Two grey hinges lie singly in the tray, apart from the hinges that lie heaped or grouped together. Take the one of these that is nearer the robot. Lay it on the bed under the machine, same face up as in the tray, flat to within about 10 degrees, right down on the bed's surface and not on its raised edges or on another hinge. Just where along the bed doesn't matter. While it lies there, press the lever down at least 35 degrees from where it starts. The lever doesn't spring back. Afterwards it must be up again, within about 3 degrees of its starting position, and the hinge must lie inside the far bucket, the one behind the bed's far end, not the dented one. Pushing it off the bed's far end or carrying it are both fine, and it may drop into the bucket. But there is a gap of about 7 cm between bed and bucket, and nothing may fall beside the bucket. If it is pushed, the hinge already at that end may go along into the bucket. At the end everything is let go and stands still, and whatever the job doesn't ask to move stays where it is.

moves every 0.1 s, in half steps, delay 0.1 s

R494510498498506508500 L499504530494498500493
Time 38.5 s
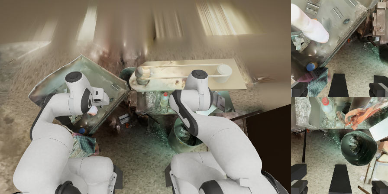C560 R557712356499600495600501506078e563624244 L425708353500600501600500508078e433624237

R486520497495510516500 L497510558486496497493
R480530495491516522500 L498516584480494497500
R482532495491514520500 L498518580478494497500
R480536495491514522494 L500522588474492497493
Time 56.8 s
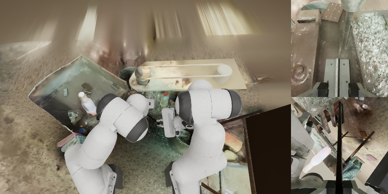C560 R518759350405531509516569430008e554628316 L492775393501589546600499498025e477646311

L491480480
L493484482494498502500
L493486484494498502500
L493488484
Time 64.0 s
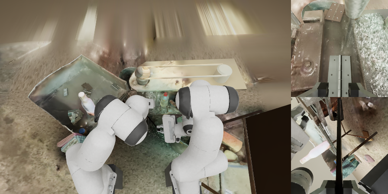C560 R518763342404526510515577438008e556631322 L491772391500590543600500499025e477643308

R497474560472504493500
R498482542480504495500
R499490526488502495500
R500496510 L502512510
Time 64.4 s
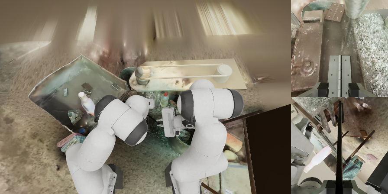C560 R518759351405530509515568428008e556628317 L491772391500590543600500499025e477643308

L503524522502500500500
R500500500500500498535 L505532530
R500500500500500498535 L506540536
R500500498502500498525 L507542530
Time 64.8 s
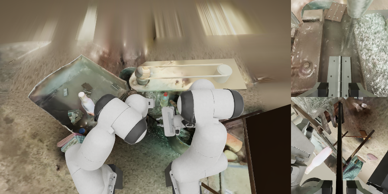C560 R518759352405531509515567427028e556628316 L491773392501590543600499500025e476643309

L505542524
R522492493 L505540518
R546486492 L505538516
R565480489 L503530514
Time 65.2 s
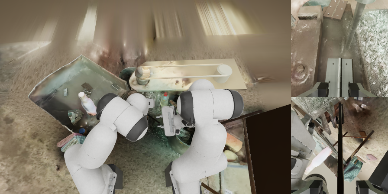C560 R519759352406532508516567427040e556627315 L491777394501590544600499501025e477646313

R567476489 L503524514
R559474489 L503518512
R539478488 L503516512
R529480487 L503516512
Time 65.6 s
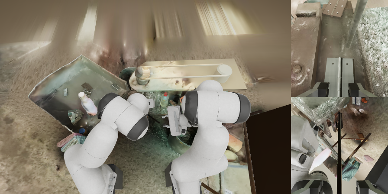C560 R528757352406534509517567428040e560626313 L491778394501590544600499501025e478648314

R523484487 L504516510
R521484487500500506500 L504514510
R521486487500500506500 L502512506
R521484489500500506500 L502506504
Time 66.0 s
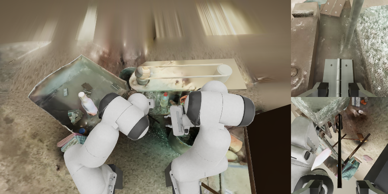C560 R532755351406534509518567428040e562625311 L492779395501590544600500499025e478649314

R521484489500500508500 L500506500
R521484489500502508500 L498506498
R516486491500502508500 L496506498
R510488490500502508500 L496506496
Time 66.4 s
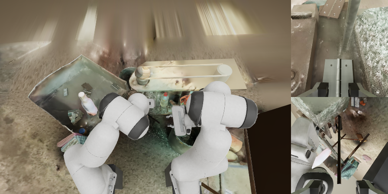C560 R535754351406534508518567428040e563624310 L492779396501589545600500499025e478649315

R504488490500500508500 L496506496
R500490490500500508500 L496506496
R500490490500500508500 L496506496
R502492492 L496506496
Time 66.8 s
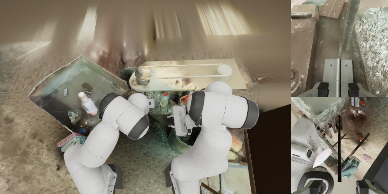C560 R535754351406533509517567428040e564624310 L492779396501589545600500499025e478649315

R502494494 L496506496
R500498496 L496506496
L496506496
L496506496
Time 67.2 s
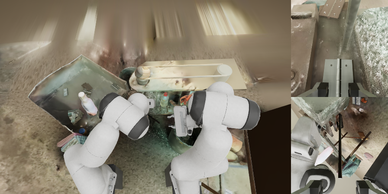C560 R536753350405531509515567427040e564624309 L492779396501589545600500499025e478649315

L496506496
L496506496
L496506496
L496506496
L496506496
L496506496
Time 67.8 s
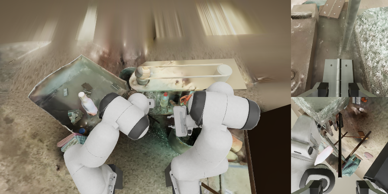C560 R536753349405531509515567427040e564624309 L492779396501589545600500499025e478649315

L496506496
L496504496
L496502496
L496502496498500500494
L496502496500500500494
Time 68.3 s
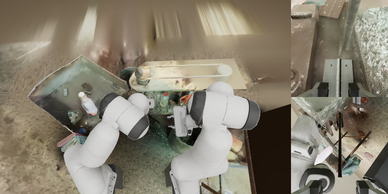C560 R536753349405531509515567428040e564624309 L492779396501589545600500499024e478650315

L496502496498500502489
L498502494498500500492
L498502494498500502492
L498502494498500500496
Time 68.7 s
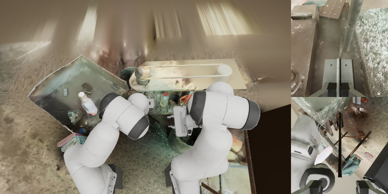C560 R536753349405531509515567428040e564624309 L492779396501589545600500499005e478650315

L498502494
L498502494
L499480484498500500504
L497458472
L498436460
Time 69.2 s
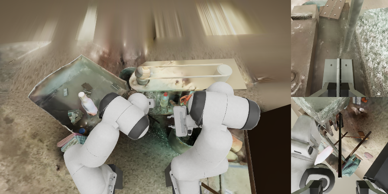C560 R536753349405531509515567428040e564624309 L492779396501589545600500499005e478649314

L498414452
L502416460
L502430468
L499448476
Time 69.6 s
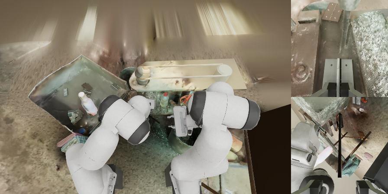C560 R536753349405531509515567428040e564624309 L492774393500589545600502498005e479646309

L495462484
L495468488
L496470490
L500470490
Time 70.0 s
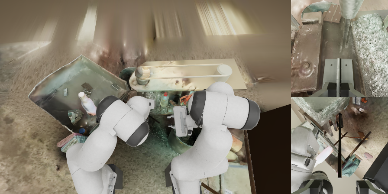C560 R536753349405531509515567428040e564624309 L492772391500589545600501499005e478643307

L502476492
L502484496
L500494498
hold
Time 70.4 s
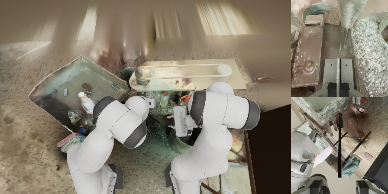C560 R536753349405531509515567428040e564624309 L492768390501590544600499500005e476640305

L498506504
L500506504
L500506504
L500506504
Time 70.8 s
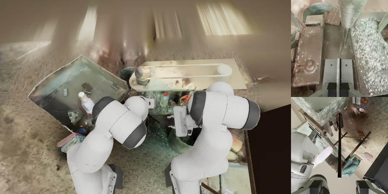C560 R536753349405531509515567428040e564624309 L492768389501590544600499499005e476640304

L500506504
L500506504
L500504504
L500504506
L502502506
L502502506
L502500506
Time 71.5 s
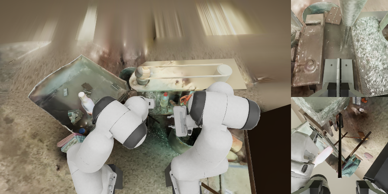C560 R536753350405531509515567427040e564624309 L491768389501590544600500499005e476640305

L502500506
L502500504
hold
hold
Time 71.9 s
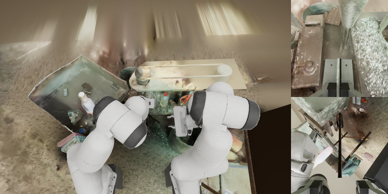C560 R536753350405531509515567427040e564624309 L492768390501590544600500499005e476640305

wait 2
L472488493
L445478487502502500500
L433472483
L419462478496506500500
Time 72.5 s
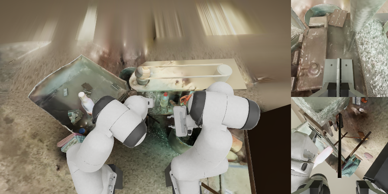C560 R536753349405531509515567427040e564624309 L488768391500589546600500500005e475640306

L417454474492510498500
L415446474490512498500
L413442476488512497500
L413442476486512497500
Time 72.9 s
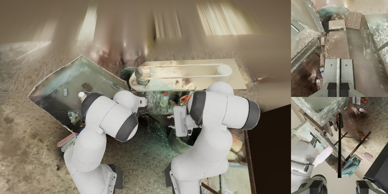C560 R536753349405531509515567427040e564624309 L475764391499590544600502498005e465635308

L415444474484514495500
L441456473486512495500
L441456481486514495500
L441454487486514497500
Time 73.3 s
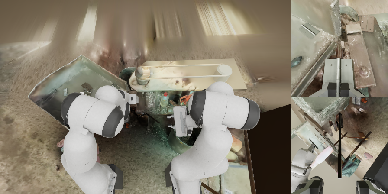C560 R536753350405531509515567427040e564624309 L462758392501592540600502495005e453629307

L436452493486516497500
L433448509486518499500
L439444523488522499500
L448444532490522500500
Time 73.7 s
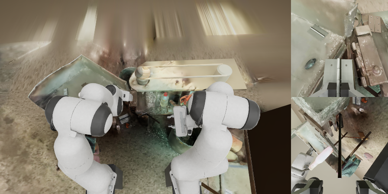C560 R536753350405531509515567427040e564624310 L451753394503594535599501490005e444626304

L458446546490524500500
L465448556492526500500
L471450565492526500500
L484464547494520498500
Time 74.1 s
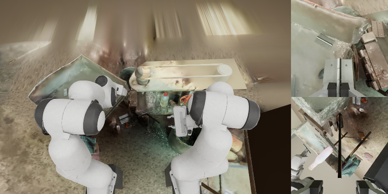C560 R536753350405531509515567427040e564624310 L443746402506595532598501479005e438624303

L487468553494520498500
L491474562494520498500
L490474574494522500500
L494476588494520500500
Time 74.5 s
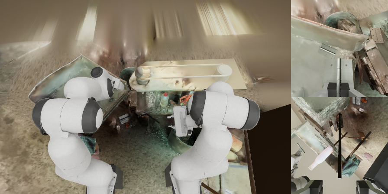C560 R536753350405531509515567427040e564624310 L439740411509595531595501470005e436625305

L501480594494518498500
L507486596496516498500
L517492597496514498500
L525498599498512498500
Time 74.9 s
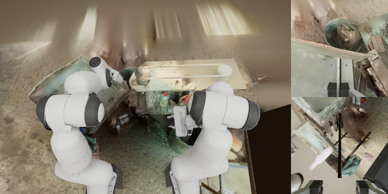C560 R536753350405531509515567427040e564624310 L438736424511595530593501463005e436628311

L529500600498512498500
L524502575498510498500
L524502575496508498500
L524502579498508498500
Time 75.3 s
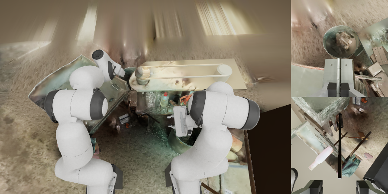C560 R536753350405531509515567427040e564624310 L442735437512594531591501459005e437634319

L528498591498510498500
L521500571498508498500
L520512575498508498500
L522520577498508498500
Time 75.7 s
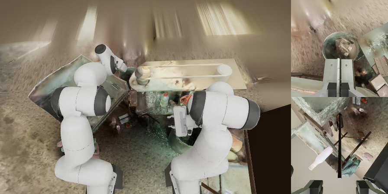C560 R536753350405531509515567427040e564624310 L445735448514594531590501456005e438640326

L522524577498510498500
L524540577498510498500
L522554577498510498500
L519556567498510500500
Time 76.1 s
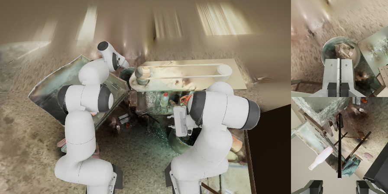C560 R536753350405531509515567427040e564624310 L448738458516594532589500454005e438648333

L517568563498508500500
L517574559498508500500
L515576553500508498500
L515580553500510498500
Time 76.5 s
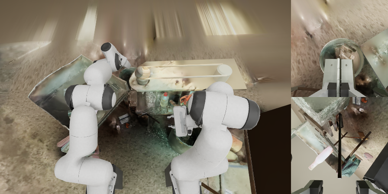C560 R536753350405531509515567427040e564624310 L451748466517593531587500451005e439659341

L515580553500510498500
L515574553500508500500
L512552543500508500500
L512544537500508500500
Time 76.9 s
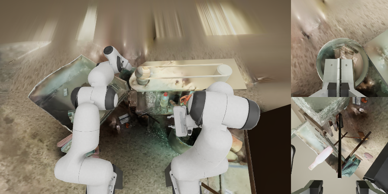C560 R536753350405531509515567427040e564624310 L452762473519593532586500449005e438672347

L510534533500508500500
L509530528500506500500
L509528524498506500500
L509524520498506502500
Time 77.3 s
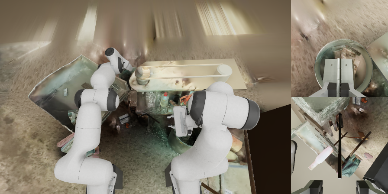C560 R536753350405531509515567427040e564624310 L453766476520592532585500448005e438680349

L507520516498506502500
L507518514498506502500
L507516512498506502500
L507516512498506502500
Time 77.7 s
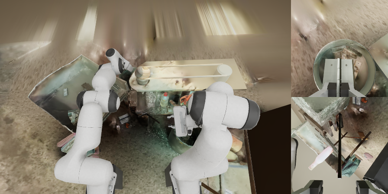C560 R536753350405531509515567427040e564624310 L454770478521592532585499447005e438686350

L506514510498506502500
L504508508498506504500
L504502504498506504500
L504498502498506504500
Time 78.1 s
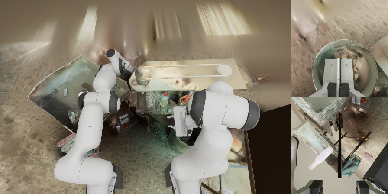C560 R536753350405531509515567427040e564624310 L454772480521592533585499447005e438690351

L504496500496506504500
L504498498496504504500
hold
hold
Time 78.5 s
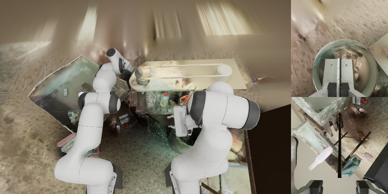C560 R536753350405531509515567427040e564624310 L455772480521593532584500445005e438691351

hold
hold
hold
hold
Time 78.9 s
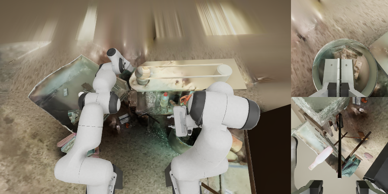C560 R536753350405531509515567427040e564624310 L455772480520593531583500445005e438691351

hold
hold
L500498500500500500540
L500498500500500500540
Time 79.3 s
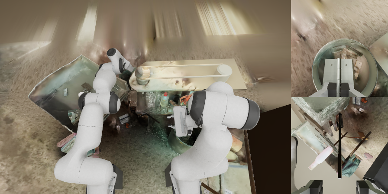C560 R536753350405531509515567427040e564624310 L455772480520593531584500445015e438692351

L500498500500500500531
L500500500500500500509
hold
hold
